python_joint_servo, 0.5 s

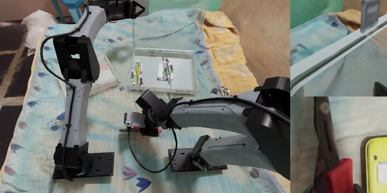R joints 48 80 24 -13 -14 -38, 135 -2 26, 5 42 -90, 100 -5 3, 31. L joints -9 152 148 -19 45 6, 653 -10 249, 53 -80 -27, -79 -59 18, 61. Camera -34 -3 603, 49 -4 -87, -5 -100 1
right.servo_j([0.830, 1.396, 0.411, -0.219, -0.251, -0.657])
right.gripper.move(0.031)
left.servo_j([-0.151, 2.653, 2.583, -0.329, 0.791, 0.108])
left.gripper.move(0.061)

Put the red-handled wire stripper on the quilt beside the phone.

right.servo_j([0.859, 1.475, 0.351, -0.049, -0.248, -0.614])
right.gripper.move(0.000)
